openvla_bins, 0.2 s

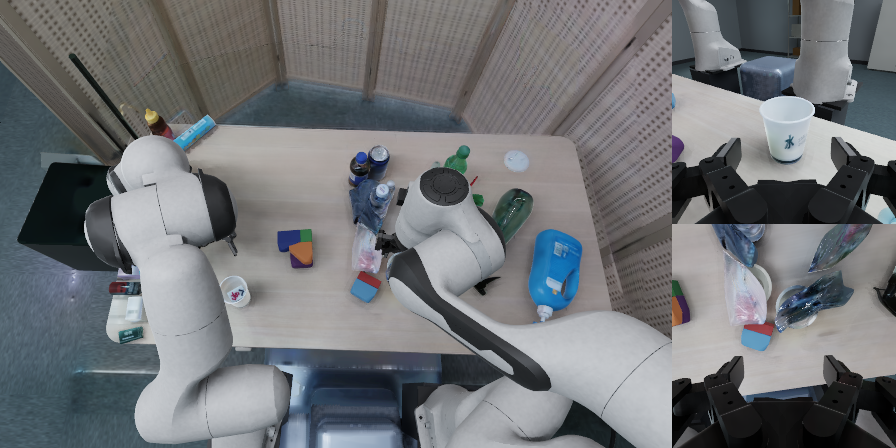R 149 68 887, -2 38 93, 98 17 -5, 71. L -301 97 1054, 50 86 -4, -85 48 -21, 80. Camera 1104, 1 -37 -93

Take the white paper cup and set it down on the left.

128 128 128 128 128 128 214 123 108 103 128 128 128 241
